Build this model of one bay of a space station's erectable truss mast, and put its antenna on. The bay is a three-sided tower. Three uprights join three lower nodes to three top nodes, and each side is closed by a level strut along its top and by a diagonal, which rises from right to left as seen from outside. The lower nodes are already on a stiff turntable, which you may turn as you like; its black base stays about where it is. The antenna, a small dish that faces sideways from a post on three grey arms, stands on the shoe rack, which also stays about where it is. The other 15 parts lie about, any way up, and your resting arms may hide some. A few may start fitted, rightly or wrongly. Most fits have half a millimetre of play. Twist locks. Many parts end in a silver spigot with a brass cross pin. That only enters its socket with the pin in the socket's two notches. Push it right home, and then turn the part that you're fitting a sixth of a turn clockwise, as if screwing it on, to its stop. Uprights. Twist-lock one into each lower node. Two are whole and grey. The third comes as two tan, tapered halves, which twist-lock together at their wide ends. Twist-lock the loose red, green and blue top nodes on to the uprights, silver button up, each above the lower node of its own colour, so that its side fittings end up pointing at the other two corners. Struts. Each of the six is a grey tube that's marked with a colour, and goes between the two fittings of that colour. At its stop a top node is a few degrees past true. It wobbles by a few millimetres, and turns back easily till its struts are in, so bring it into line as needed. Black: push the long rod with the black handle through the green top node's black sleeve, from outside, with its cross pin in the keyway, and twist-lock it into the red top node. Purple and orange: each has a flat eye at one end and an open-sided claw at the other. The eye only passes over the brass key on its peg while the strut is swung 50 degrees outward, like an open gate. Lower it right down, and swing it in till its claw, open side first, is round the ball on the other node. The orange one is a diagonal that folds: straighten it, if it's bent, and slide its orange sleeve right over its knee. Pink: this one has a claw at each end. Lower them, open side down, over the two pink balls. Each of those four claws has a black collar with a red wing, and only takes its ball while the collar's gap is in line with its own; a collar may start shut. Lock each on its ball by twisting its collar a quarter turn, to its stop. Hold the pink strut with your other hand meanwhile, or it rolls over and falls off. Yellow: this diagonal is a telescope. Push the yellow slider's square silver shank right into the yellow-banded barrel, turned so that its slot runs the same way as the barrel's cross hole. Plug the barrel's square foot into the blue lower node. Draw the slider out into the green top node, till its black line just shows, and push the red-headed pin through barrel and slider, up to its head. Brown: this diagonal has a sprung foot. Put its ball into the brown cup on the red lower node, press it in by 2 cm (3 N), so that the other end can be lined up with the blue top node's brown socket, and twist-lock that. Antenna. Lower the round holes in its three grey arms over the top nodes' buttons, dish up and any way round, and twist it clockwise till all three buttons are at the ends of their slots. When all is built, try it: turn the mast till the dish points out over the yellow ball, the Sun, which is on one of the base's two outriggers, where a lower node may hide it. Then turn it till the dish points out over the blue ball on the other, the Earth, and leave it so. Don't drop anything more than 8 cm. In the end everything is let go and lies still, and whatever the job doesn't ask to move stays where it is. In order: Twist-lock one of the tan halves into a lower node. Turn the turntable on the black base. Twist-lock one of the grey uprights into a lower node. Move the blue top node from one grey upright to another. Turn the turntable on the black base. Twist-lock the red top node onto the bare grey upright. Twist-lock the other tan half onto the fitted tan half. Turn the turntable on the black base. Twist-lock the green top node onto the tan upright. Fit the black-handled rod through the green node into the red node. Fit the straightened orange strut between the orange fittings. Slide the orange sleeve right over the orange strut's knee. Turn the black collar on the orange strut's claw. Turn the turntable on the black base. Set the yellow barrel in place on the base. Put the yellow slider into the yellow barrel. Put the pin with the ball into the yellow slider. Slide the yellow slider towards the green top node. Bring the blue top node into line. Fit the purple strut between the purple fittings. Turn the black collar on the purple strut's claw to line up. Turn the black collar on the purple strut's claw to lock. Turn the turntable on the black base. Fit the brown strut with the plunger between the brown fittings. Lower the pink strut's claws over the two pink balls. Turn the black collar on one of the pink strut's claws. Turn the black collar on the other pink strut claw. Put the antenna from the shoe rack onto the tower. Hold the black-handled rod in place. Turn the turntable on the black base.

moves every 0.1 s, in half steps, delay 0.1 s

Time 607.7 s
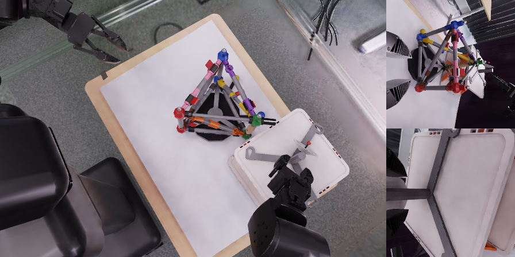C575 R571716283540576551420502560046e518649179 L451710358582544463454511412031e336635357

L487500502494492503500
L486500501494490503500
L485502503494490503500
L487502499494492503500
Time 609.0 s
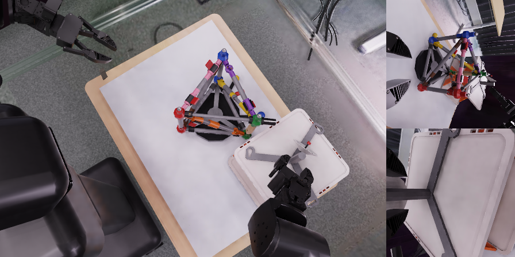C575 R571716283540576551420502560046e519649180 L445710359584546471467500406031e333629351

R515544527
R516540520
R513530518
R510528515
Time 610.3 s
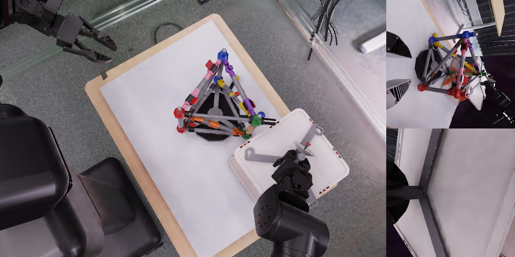C575 R575724289539577551420501560020e521652187 L445710359584546471467500406031e333629351

R497442498
R501464498
R502484501
R500496500
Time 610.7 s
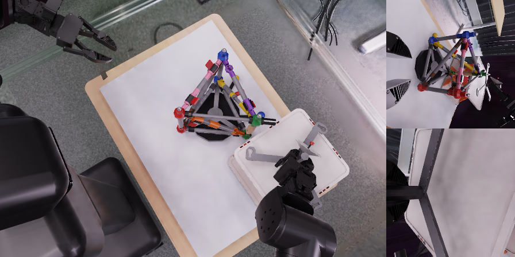C575 R575716288539576552420501560020e521649185 L445710359584546471467500406031e333629351

R499496502
R501496503
R501496503
R501496503
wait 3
R474470522500490500490
R448442544500482500490
R434428562502478501490
R435436560502478501490
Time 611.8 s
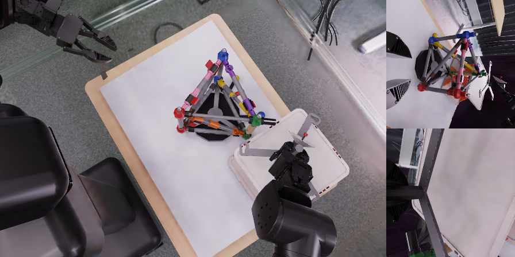C575 R568709294535576554415501553020e521646187 L445710359584546471467500406031e333629351

R440450554500478500490
R447462546500480500490
R452468542500484500490
R451474543500484500490
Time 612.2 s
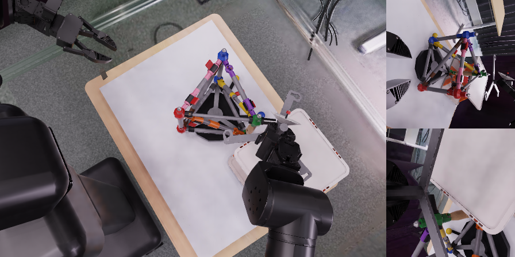C575 R556699304526576559409500540020e522641193 L445710359584546471467500406031e333629351

R447476546500482500490e505498532
R447480546502482501490e505500532
R449486547502482501490
R447494546500482500490
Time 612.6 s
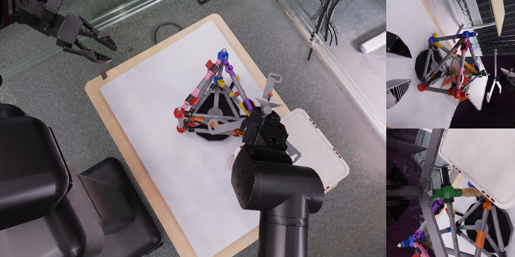C575 R545695314518576562404500528020e523640200 L445710359584546471467500406031e333629351

R447492546500482500490
R450498545500482500490
R451502546500482500490
R453504543500482500490
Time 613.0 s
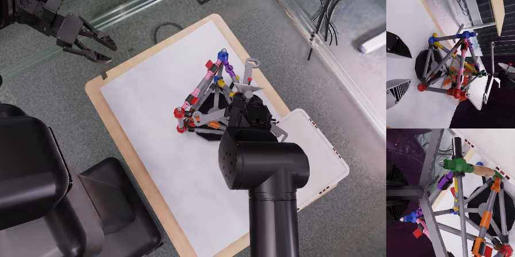C575 R533694323510576564401500515020e523639207 L445710359584546471467500406031e333629351

R471504527500490500490
R478506522500492500490
R477508521501492503490
R475510520501492503490
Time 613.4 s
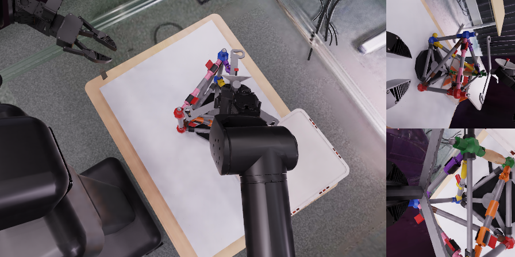C575 R527695330504576565400500506020e523638213 L445710359584546471467500406031e333629351

R484510516500494500490
R485508515
R490506510500496500490
R491506509
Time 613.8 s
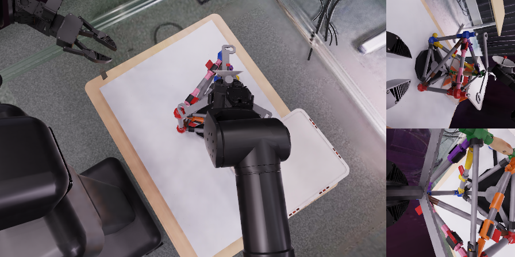C575 R523696333501576565400500502020e523639216 L445710359584546471467500406031e333629351

R493508508499498502490e501512510
R493508508499496502490
R493504508
R493504508
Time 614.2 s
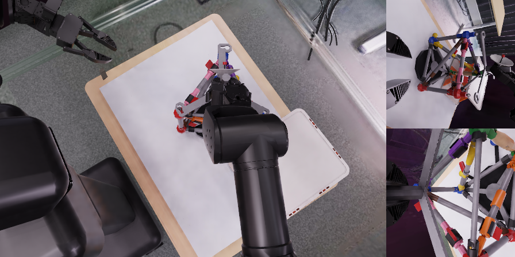C575 R521697335499576565400500500020e523640218 L445710359584546471467500406031e333629351

R496504503
hold
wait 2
R501506503500498500490
R500510504
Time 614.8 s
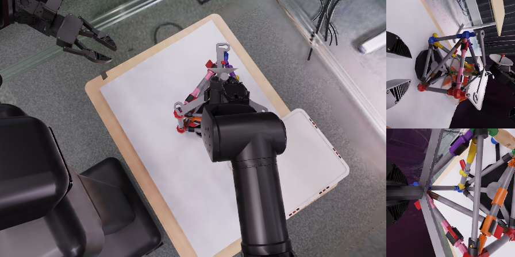C575 R520697335499576565400500499020e523640219 L445710359584546471467500406031e333629351

R499510502
R500510500
R500510500
R500510500
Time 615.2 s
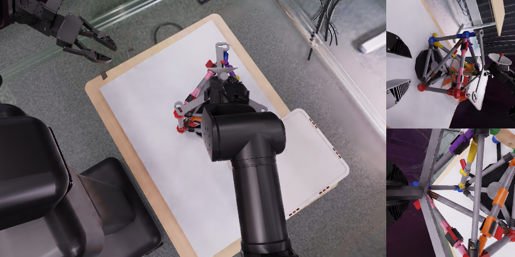C575 R520698336499576565400500498020e523641219 L445710359584546471467500406031e333629351

R500510500
R500510500
R501510498
R499510497
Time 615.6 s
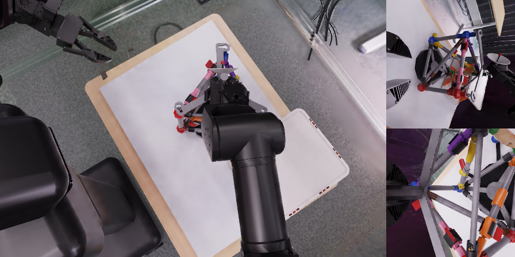C575 R520699336499576565400500499020e523641219 L445710359584546471467500406031e333629351

R498512499
R498514499
R499516497
R499514497
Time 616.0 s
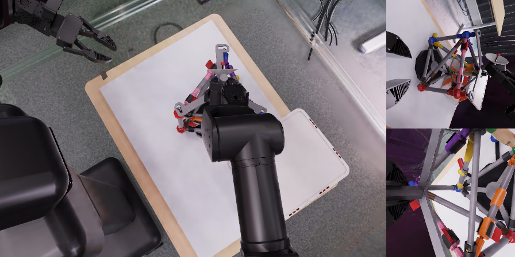C575 R520701336499576565400499498020e523642219 L445710359584546471467500406031e333629351

R501514498
R500514500
R499516497
R499512497
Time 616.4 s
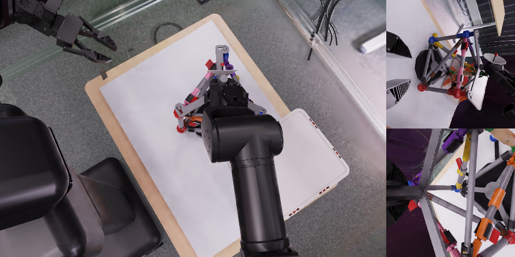C575 R520702336499576565400499499020e523643219 L445710359584546471467500406031e333629351

R501506498
R501504498
R501504498
R500504500
R500504500
hold
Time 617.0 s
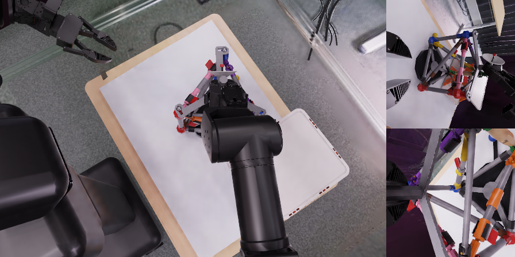C575 R520703336499576565400500498020e523644219 L445710359584546471467500406031e333629351

hold
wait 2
R500500500501504498490
R500500500501508498490
R498500499500510500490
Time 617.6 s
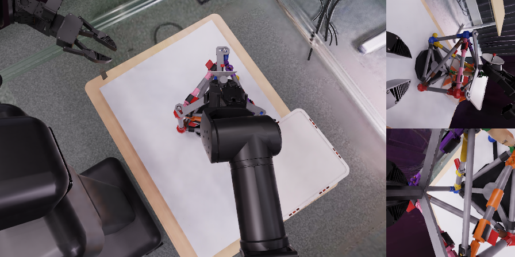C575 R520704336500576565400500500020e523644219 L445710359584546471467500406031e333629351

R501500498500512500490
R501500498500510500490
R500500500500510500490
R500500500500512500490
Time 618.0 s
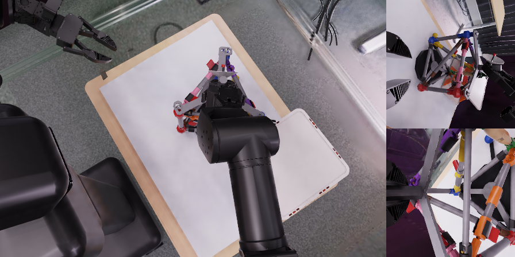C575 R521704336505576565400500508020e523645219 L445710359584546471467500406031e333629351

R500500500500510500490
R500500500498510499490
R500500500498512499490
R498500499500506500490
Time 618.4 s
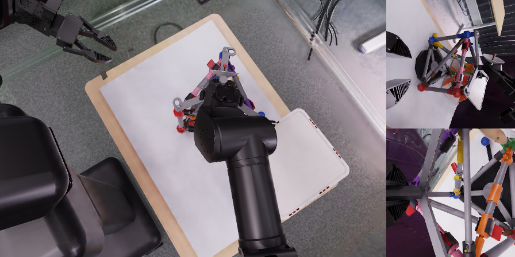C575 R521704336510576564401500516020e523645220 L445710359584546471467500406031e333629351

hold
hold
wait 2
R500500500500500500509
hold
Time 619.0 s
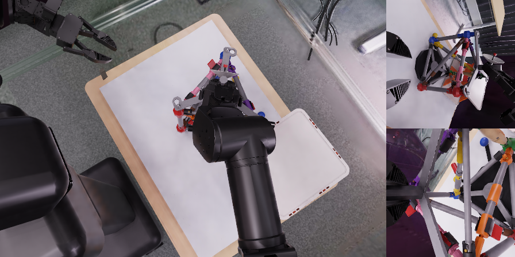C575 R521704336511576564401500517020e523645220 L445710359584546471467500406031e333629351

hold
hold
hold
R500500500500500500518
R500500500500500500518
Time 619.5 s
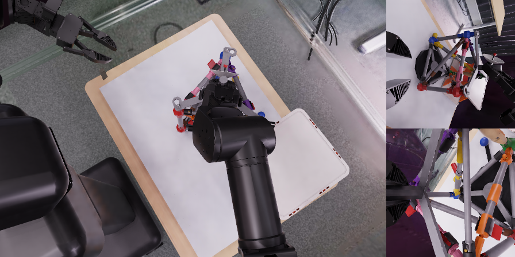C575 R521704336511576564401500517021e523645220 L445710359584546471467500406031e333629351

R500500500500500500514
R500500500500500500505
hold
hold
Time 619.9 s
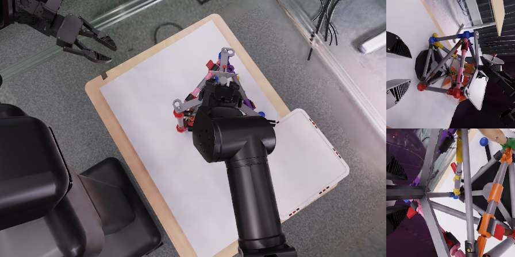C575 R521704336511576564401500517036e523645219 L445710359584546471467500406031e333629351

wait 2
R496476482
R494454462
R496438454
R493440455
R498464476
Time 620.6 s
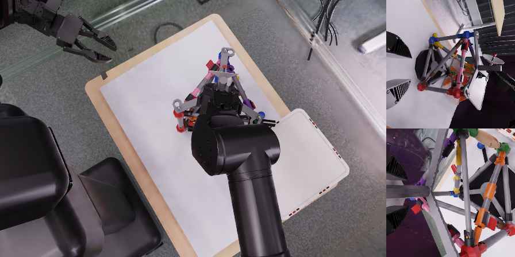C575 R519695328511577563401499517036e524642214 L445710359584546471467500406031e333629351

R501486494
hold
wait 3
R519492483503512511500
R534486468508522523500
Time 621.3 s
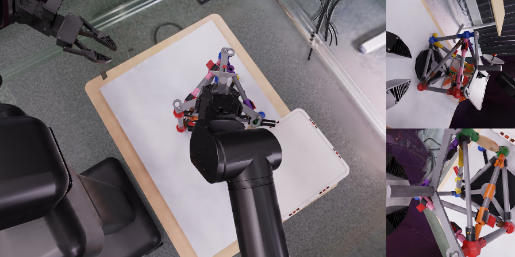C575 R519692326511576564402498518036e524640210 L445710359584546471467500406031e333629351

R548488458510526526500
R550496455509526525500
R553504454509526528500
R555508455509526528500
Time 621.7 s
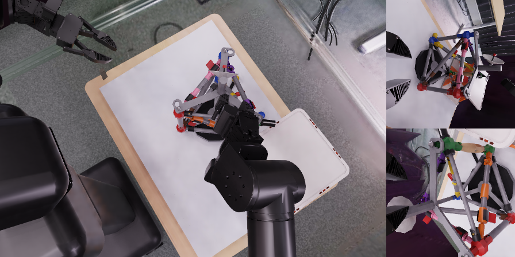C575 R528690317508574567408479534036e523644198 L445710359584546471467500406031e333629351

R556516458508528527500
R551518462510528526500
R549524465510526526500
R547526469509526528500
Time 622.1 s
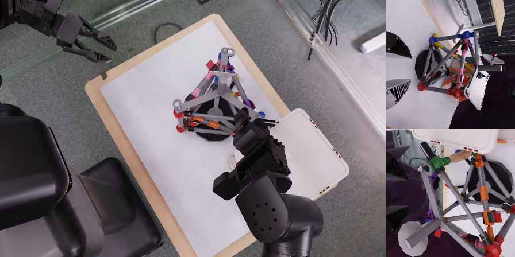C575 R538693309507571570423459549036e521648188 L445710359584546471467500406031e333629351

R543528476509526528505
R539532478508526527505e490534476
R535536483508526527500e492534482
R534534489509528528500
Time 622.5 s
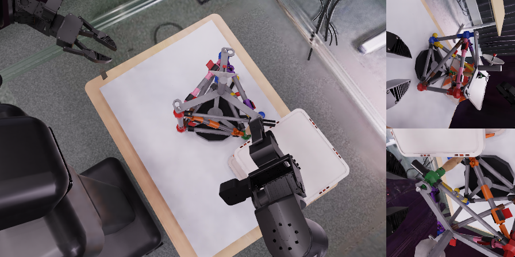C575 R546699304506567574442442558040e520654182 L445710359584546471467500406031e333629351

R529534493509528528500
R525536496508526527500
R522538498508526527500
R520540502509526528500
